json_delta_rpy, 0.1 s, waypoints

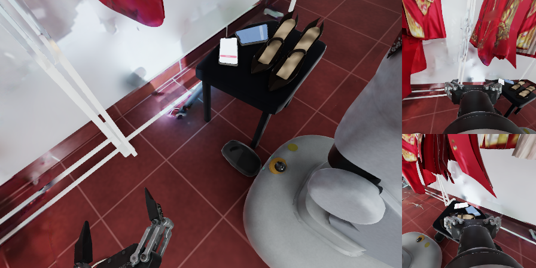R 292 -463 704, 75 33 -57, 39 -92 -3, 104. L 320 415 700, 85 -45 -28, -42 -89 18, 104. Camera 164 375 1040, 33 -35 -88, -78 -62 -4

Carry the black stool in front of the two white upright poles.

{"right": {"position": {"x": -2.5, "y": -8.5, "z": -9.4}, "rotation": {"roll": -0.8, "pitch": -0.1, "yaw": 0.2}}, "left": {"position": {"x": 5.2, "y": -9.1, "z": -11.5}, "rotation": {"roll": -3.1, "pitch": 2.0, "yaw": -0.6}}}
